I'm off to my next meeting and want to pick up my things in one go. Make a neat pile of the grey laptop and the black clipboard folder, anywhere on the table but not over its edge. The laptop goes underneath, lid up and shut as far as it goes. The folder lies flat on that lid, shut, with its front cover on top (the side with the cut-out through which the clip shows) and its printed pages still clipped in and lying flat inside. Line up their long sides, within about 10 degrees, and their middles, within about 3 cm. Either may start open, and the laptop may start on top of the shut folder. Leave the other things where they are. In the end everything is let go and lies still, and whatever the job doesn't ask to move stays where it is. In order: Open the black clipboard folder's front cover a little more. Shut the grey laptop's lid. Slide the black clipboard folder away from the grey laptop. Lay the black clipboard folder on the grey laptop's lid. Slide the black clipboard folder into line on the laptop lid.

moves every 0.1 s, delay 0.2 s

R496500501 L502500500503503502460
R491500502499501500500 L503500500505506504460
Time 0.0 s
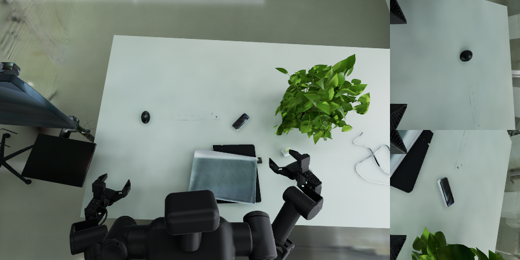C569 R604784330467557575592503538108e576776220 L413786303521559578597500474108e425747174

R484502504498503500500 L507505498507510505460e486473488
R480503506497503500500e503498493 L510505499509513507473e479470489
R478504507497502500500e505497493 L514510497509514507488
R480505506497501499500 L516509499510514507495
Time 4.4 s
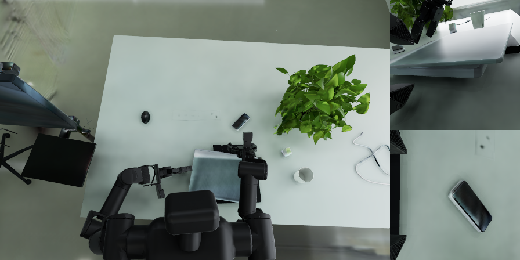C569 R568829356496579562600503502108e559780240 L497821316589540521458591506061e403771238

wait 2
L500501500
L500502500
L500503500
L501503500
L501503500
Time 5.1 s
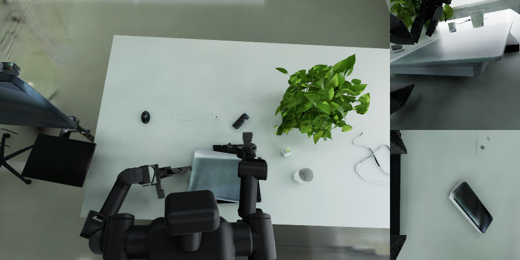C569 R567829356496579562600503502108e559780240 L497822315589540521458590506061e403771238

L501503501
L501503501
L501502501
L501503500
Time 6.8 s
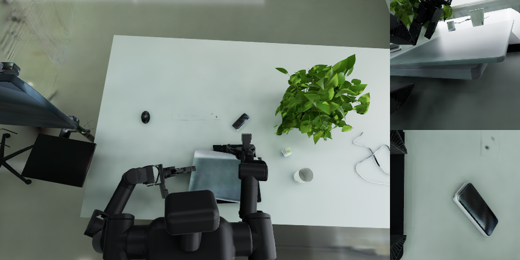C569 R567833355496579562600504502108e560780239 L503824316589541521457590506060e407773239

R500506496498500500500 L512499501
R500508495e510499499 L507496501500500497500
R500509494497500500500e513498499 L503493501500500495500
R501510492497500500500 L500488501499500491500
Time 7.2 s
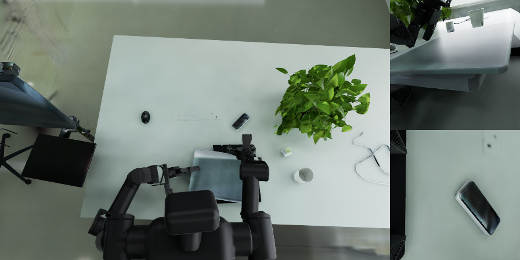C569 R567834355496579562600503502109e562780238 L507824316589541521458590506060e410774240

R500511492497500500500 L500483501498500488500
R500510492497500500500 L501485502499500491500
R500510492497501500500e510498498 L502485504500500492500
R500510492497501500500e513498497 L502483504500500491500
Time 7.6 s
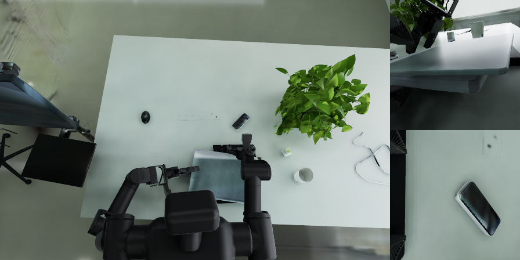C569 R567834355496579561600504502109e566780238 L507821315593532520467594504061e409774240

R501510492 L502483504500499491500
R501510492 L502484504500499492500
R500510492 L502485504500500493500
R500510492 L503485503499500493500
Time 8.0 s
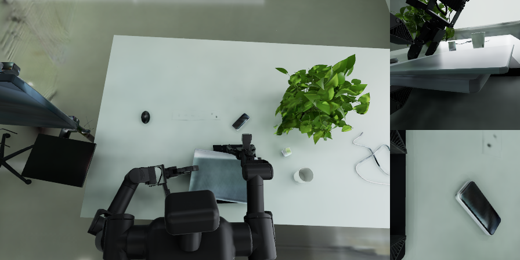C569 R567834355496579561600504501109e569779238 L507819315595524520475597503061e409774241

R501510492e512497498 L503485504500500493500
R501510492e514497498 L503485503500499492500
R501510493497499500500 L503487503500500493500
R501510493 L503490503500500495500
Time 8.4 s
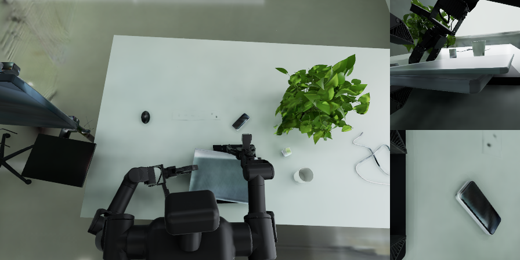C569 R567834355496579561600504501109e570779238 L507817315596519519480598502061e409774241

R501510493 L504490503
R500510493 L504490503
R500510493 L504490503
R500510493 L504490503
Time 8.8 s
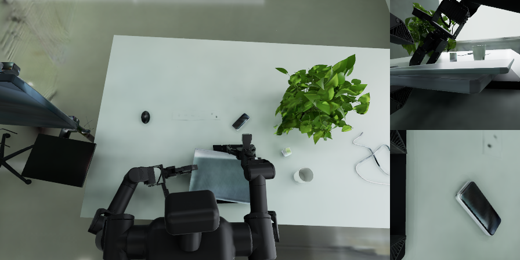C569 R567834355496579561600504502109e573778238 L507816316597516519484599501061e409774242

R500510493 L503491503
R500510493 L502494501
R500510493 L502496500
R500510493 L501498500
R500510493
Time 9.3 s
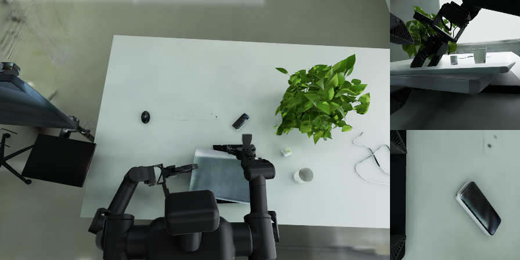C569 R567834355496579561600504502109e573778238 L507814316597514520486599502061e410774242

R500510493
R500510493
R500511491497500500500 L498503499500500500460
R500513490496500500500 L496505499500500499460
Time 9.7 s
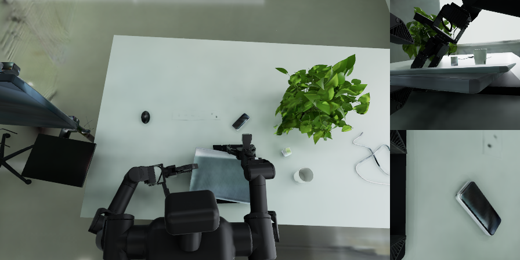C569 R567834355496579561600504502109e573778238 L507813317597513520486599502061e410774242

R500514489496500500500 L495509499500500499460
R500516488496500500500 L495512499499500500463
R500515488496500500500e510497497 L496510499499500500474
R500515488495500500500e512497498 L496506500500500499478
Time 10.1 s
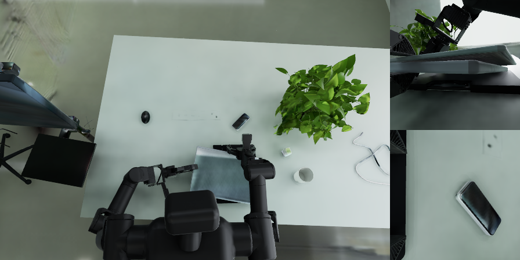C569 R567834355496579561600504502109e573778238 L506814317597511520488599502026e410774242

R500515488495500500500 L494502501500500498478
R500515488496500500500 L492500501500500499478
R500515488496500500500 L486499502
R500515488496500500500 L481499503500499499490
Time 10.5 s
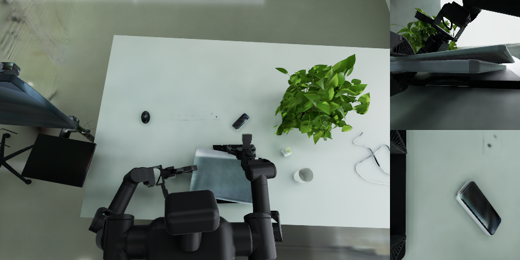C569 R567834355496579561600504502109e576777238 L505817316598510520489599501022e409774243

R500515488495500500500e509497498 L479499505
R500515488495500500500e511496498 L479499505
R500515488496499500500 L482498505
R500515489496500500500 L485498505
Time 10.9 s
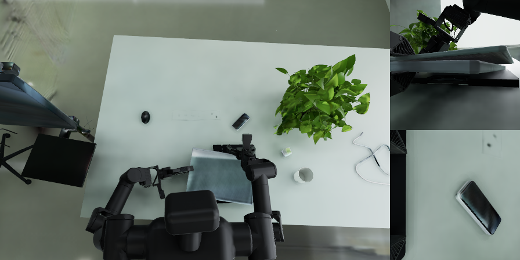C569 R567834355496579561600504501109e577777238 L500817315598509519490600501023e407773243

R500515488496500500500 L490498505
R500515488496500500500 L493498505
R500515488496500500500 L495498505
R500515488495500500500 L495498505
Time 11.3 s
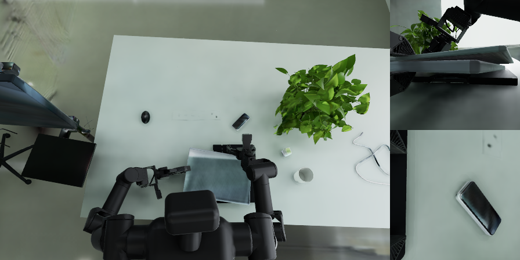C569 R567834355496579561600504502109e579776238 L497817315598509519490600501022e405772243

R500515488495500500500 L495498505
R500515488496500500500 L496498504
R500515488496500500500 L497498503
R500515488496500500500 L499499503
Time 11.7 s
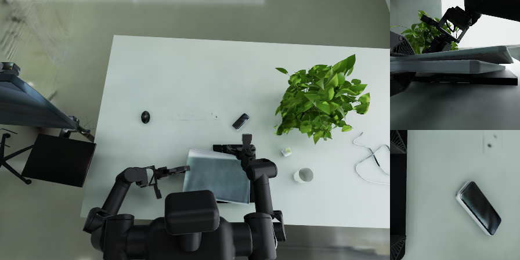C569 R567834355496579561600504502109e579776238 L496817315598509520490600501022e405772243

R500515488496500500500 L500499502
R500515488495500500500
R500515488495500500500
R500515488496500500500
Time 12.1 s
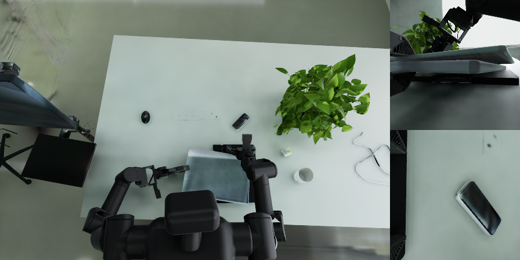C569 R567834355496579561600504502109e579776238 L495817316598509520490600501023e404771243

R500515488496500500500
R500515488496500500500
R500515488495500500500
R500515488495500500500
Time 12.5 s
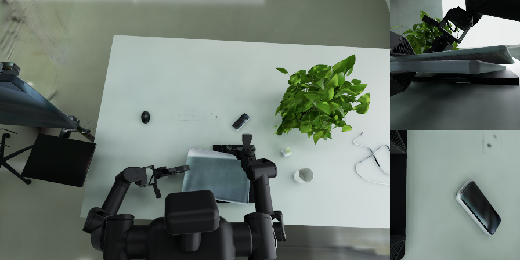C569 R567834355496579561600504502109e579776238 L495817316598509520490600501023e404771243

R500515488496500500500 L494500500500499500490
R500515488496500500500 L488500501
R500515488496500500500 L477500501
R500515488495500500500 L471501500500499500490
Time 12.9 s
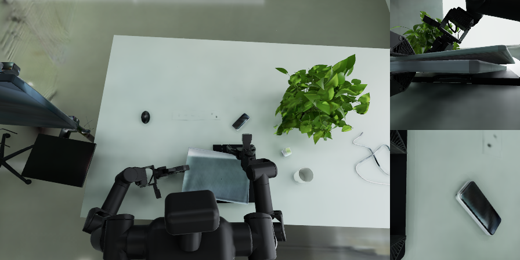C569 R567834355496579561600504502109e579776238 L494817316597509521490600501023e404771243

R500515488495500500500 L465503499499498500490
R500515488496500500500 L462505498
R500515488496500500500 L459505498
R500515488496500500500 L458505498499499501490
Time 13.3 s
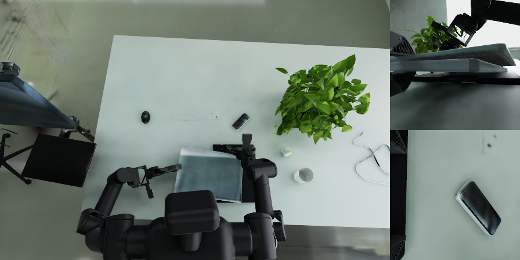C569 R567834355496579561600504502109e579776238 L485816317597507523492600502023e400769242

R500515488495500500500 L459504499
R500515488495500500500 L460505498499499501490
R500515488496500500500 L461505498499499501490
R500515488496500500500 L462505497499499501490
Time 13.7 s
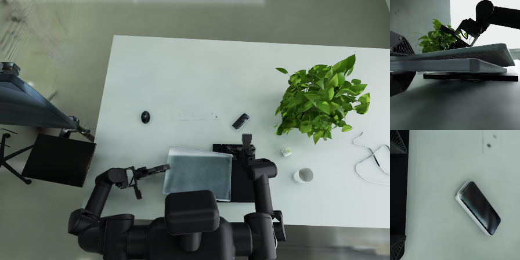C569 R567834355496579561600504502109e579776238 L467816317597506525493600502023e393763242

R501515487496500500500 L464505497499499503490
R501515487495500500500 L466506496498499504490
R500515487495500500500 L467506496498499504490
R500515487495500500500 L467506496499499504490
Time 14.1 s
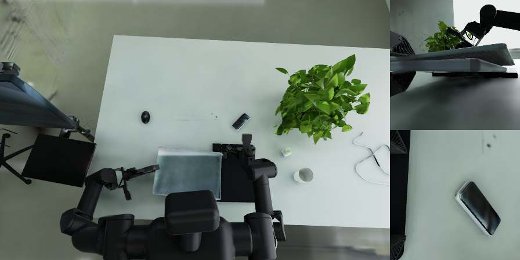C569 R567834355496579562600504502109e579776238 L454816317596507527492600502023e388759243

R501515488496500500500 L468506496499499504490
R501515488496500500500 L469507496499499504490
R501515488495500500500 L471508495498500504490
R500515488495500500500 L474506497
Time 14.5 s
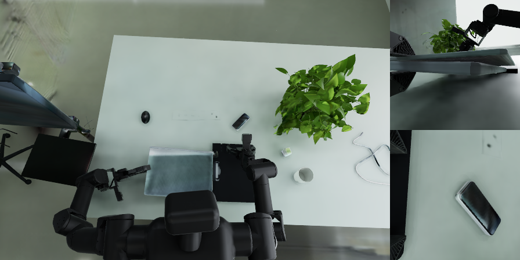C569 R567834355496579561600504502109e579776238 L442816316595510529489599502023e385755243

R500515488496500500500 L476507497498499502490
R501515488496500500500 L478508496
R501515488496500500500 L481507495
R500515488495500500500 L500500500500500500490
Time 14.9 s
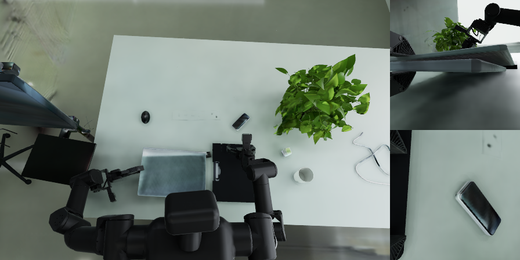C569 R567834355496579561600504502109e579776238 L433817316595511530488599501023e383753244

R500515488495500500500 L500500500
R500515488496500500500 L503500500
R501515488496500500500 L502502498
R501515488496500500500 L501502497
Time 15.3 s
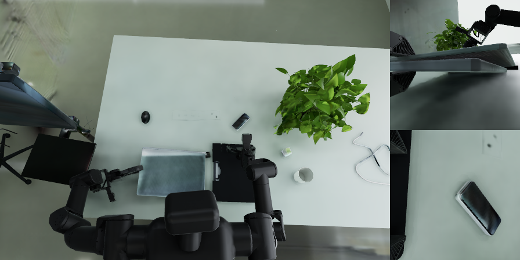C569 R567834355496579561600504502109e579776238 L433816317595510530489599502023e383753245

R500515488495500500500 L500503495
R500515488495500500500 L500504495
R500515488496500500500 L500504495
R500515488496500500500 L500504495
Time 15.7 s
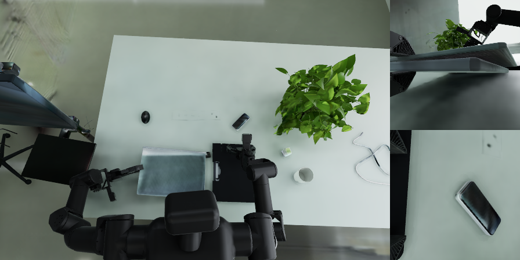C569 R567834355496579561600504502109e579776238 L434816317595510531489599503023e383753244

R500515488496500500500 L500504496
R500515487496500500500 L500503496
R500515487496500500500 L499503497
R500515487495500500500 L499503498
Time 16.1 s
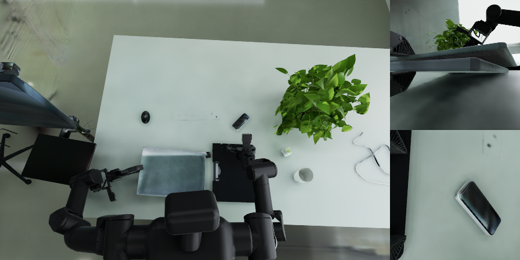C569 R567834355496579561600504502109e579776238 L434816317595510531489599503023e383753244

R500515487495500500500 L499502499
R500515488495500500500
R500515488495500500500
R500511491497500500500 L502499500499500504538
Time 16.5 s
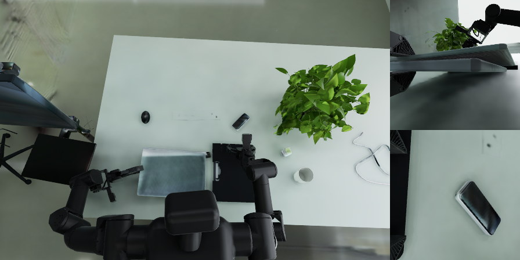C569 R567834355496579561600504501109e579776238 L434817316595510530488599502023e383753244

R500507494 L504499501498500508538
R500504496499500500500 L506499501500501511533
R499501499 L506502501501501513514
R499496500500503500500 L504507500502500514500
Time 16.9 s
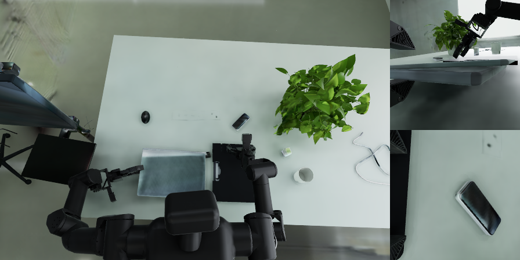C569 R567834355496579561600504502109e578776238 L435817316594518530481598499051e381751242

R499491501500507499500e492503502 L502511500502500514500
R490489510501505499500e492502511 L501512500502500514500
R483489520 L501511501502500514500
R475494527 L499508501502500512500
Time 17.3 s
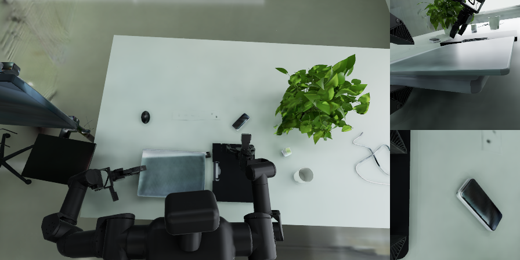C569 R567833354500580560600503497109e577777238 L436820316589535529464593500061e379749238

R473497529500500499500 L498505501501500510500
R477502525 L495504501501500508500
R481505521501499499500e500496520 L491503502501500507500
R490509512e507496510 L488503502501499505500
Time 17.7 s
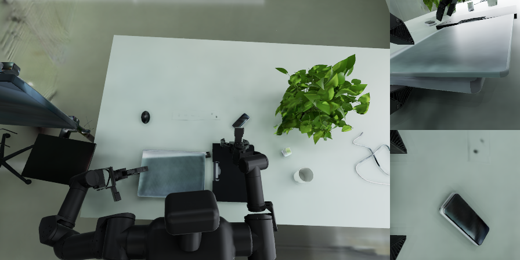C569 R558831364502579561600501495109e571777248 L437824316582550529448585502061e377746235

R495510505 L486502503501499504500
R497508500 L486502503500500503500
R498505498 L485502503
R499503497 L485501503
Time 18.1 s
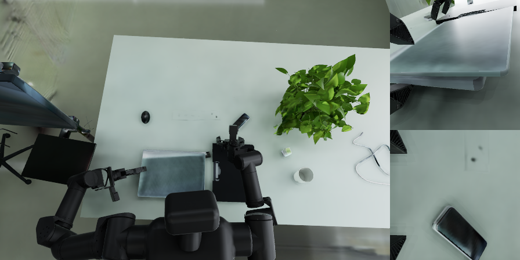C569 R554835367503579561600500496109e571777252 L434824316579553530444583502060e376744234

R500502497e511497498 L484504501
Re510497500 L488505500
R503500500 L492506500
R500500501 L495506499
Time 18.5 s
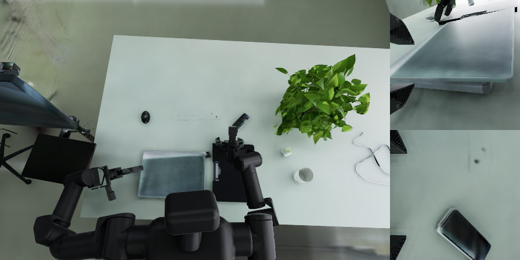C569 R553836366502579561600501496109e573776251 L430823317580553530444583503060e375743235

L495506499
L495506499
L495506499
L497505499
L498503499
L499502499
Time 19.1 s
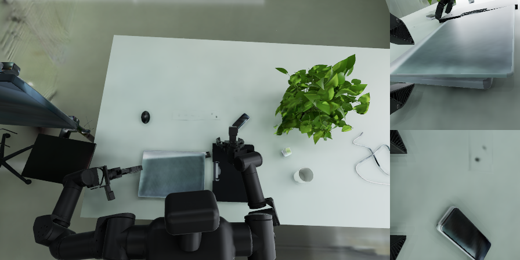C569 R554836366503579561600500496109e574776251 L429824317579554530443582502060e375743235

hold
hold
hold
hold
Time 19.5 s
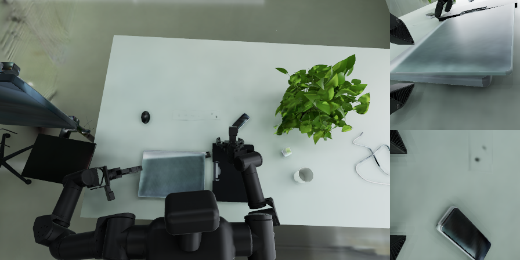C569 R554836366503579561600500496109e574776250 L428824317578554530443582502060e375742235

R499501495 L497494500
R499501489 L494489500
R499501482 L490480500
R500501479500498500500 L489476499
R499502470499497499500e515498475 L487475497
R499503462499496499500 L487476495
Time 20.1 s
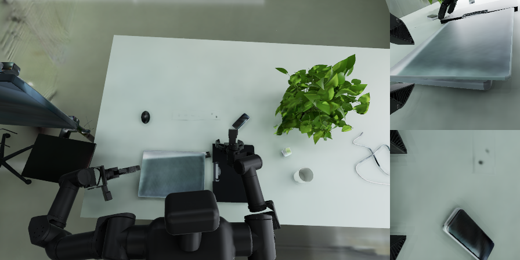C569 R553836362502578562600501497109e575777246 L425819317578555530442582502060e373738235

R499505458499495499500 L487477492
R499507457498496500500 L487477491
R500506457498496500500 L488481490
R500505457498496499500 L490483491
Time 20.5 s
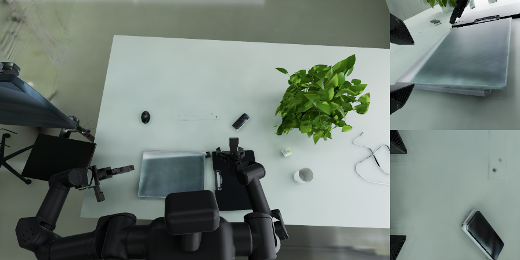C569 R553835350499578563600500502109e581775235 L420809314578555530442582502060e369729232

R501505457498496499500 L492487493
R501505457499495500500 L494489494
R503505461499496499500 L497493496
R503505465498497499500e505488470 L498494498
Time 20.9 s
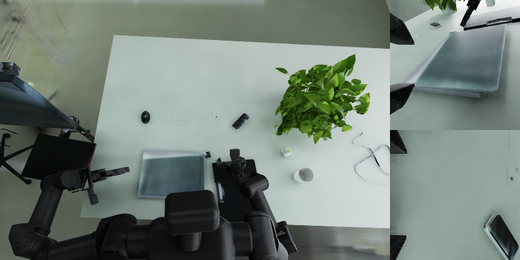C569 R553835335495578563600500508109e587772222 L416804311578555529442581502060e369726228

R502504472498497500500e501491477 L500497499
R502504477 L500498500
R502504484
R501504488
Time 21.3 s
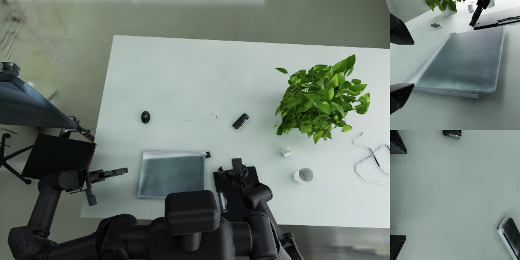C569 R554836324492578562599500512109e590767212 L415802310578555529442581502060e369726227

R500502492
R500502495
R501502496
R501502497
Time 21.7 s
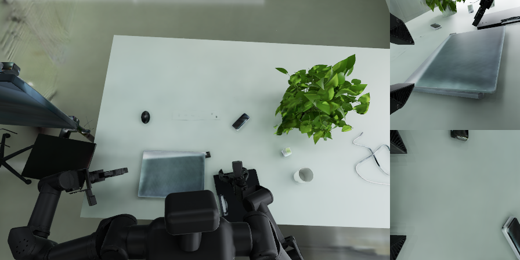C569 R554836321492578562599500512109e591766209 L415802310578555530442582502060e369726227

R501503497
R500503497
R501502497
R501502497
R500502498
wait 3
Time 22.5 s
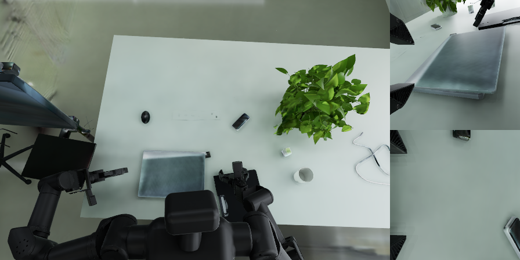C569 R554836321492579561599500512109e591765209 L415802310578555530442582502060e369726227

R500489502500499500460
R500476504500499500460
R501465503504503506460
R502460501508507514473
R504467488507509517488
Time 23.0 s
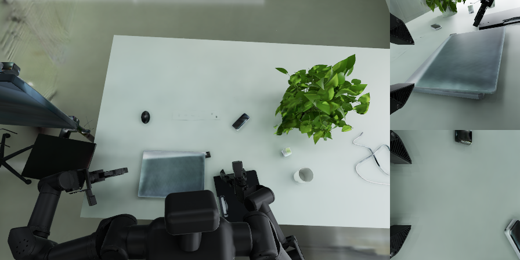C569 R554832320491579560599502513080e591764207 L415802310578555530442582502060e369726227

R507471481507509516495e485478453
R506476472507509517500e480469447
R508479466506509517500
R509484458505509516500
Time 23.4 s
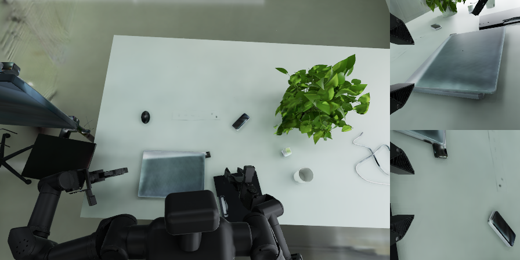C569 R554820316481571567597522505062e589759195 L415802310578555530442582502060e369726227

R510486454505509515500
R510489447505509516500
R511490445505509516500e481438467
R512493441504510516500e487440476
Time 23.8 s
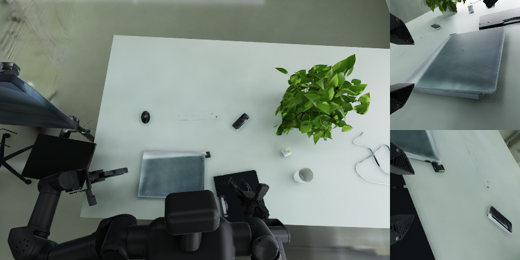C569 R556812299471557577587549497061e579739173 L415802310578555530442582502060e369726227

R509493439504508516500
R509495439504508516500
R511495441504509515500
R511497442505509515500e499473497
